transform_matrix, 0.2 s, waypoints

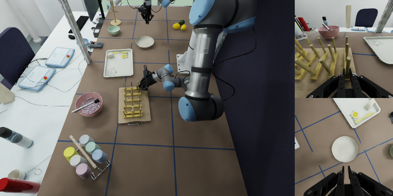R 426 -366 208, 0 0 -100, 90 -43 0, 16. L 473 333 35, 77 10 -62, 13 -99 0, 18. Camera 357 1109 1015, 3 -57 -82, -100 -4 -1
right matrix: 0.433 0.901 0.003 0.426 0.901 -0.433 -0.001 -0.366 0.000 0.003 -1.000 0.208; gripper: 0.016
left matrix: 0.620 0.127 0.775 0.473 0.080 -0.992 0.099 0.333 0.781 0.001 -0.625 0.035; gripper: 0.018

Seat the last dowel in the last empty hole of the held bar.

right matrix: 0.433 0.901 0.001 0.426 0.901 -0.433 -0.002 -0.366 -0.001 0.002 -1.000 0.208
left matrix: 0.620 0.126 0.774 0.472 0.080 -0.992 0.098 0.333 0.780 0.001 -0.625 0.032; gripper: 0.000
